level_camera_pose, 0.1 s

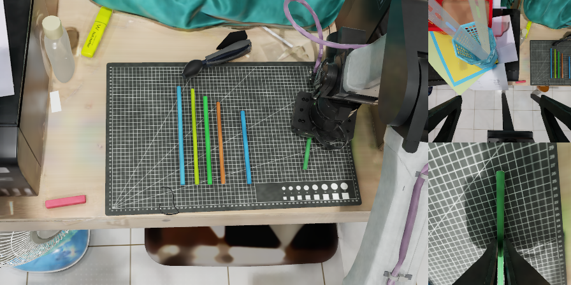R 266 827 401, 3 99 15, 98 0 -20, 6. L -283 393 260, -4 88 47, 100 1 8, 90. Camera 845, 10 91 41, 99 -11 0
R567707350503599515598500480006 L429598315496588547600501508090

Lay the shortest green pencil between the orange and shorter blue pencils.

R566704350503599516598500480000
